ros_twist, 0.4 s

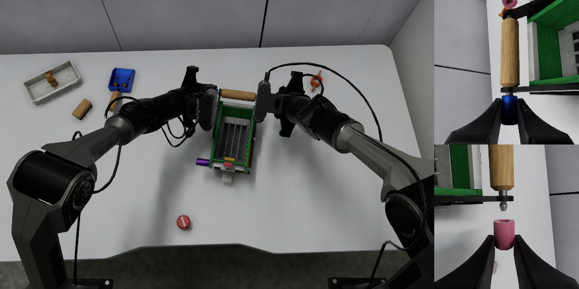R 442 -144 119, 59 19 -78, 81 -16 57, 19. L 470 20 117, 56 -62 -54, -62 11 -78, 17. Camera 9 2 853, 40 0 -92, -1 -100 -1

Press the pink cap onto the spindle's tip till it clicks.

right_twist: {linear: {x: 0.000, y: -0.001, z: -0.001}, angular: {x: 0.00, y: 0.00, z: 0.00}}
right_gripper: {position: 0.000}
left_twist: {linear: {x: 0.000, y: 0.000, z: 0.000}, angular: {x: 0.00, y: 0.00, z: 0.00}}
left_gripper: {position: 0.000}
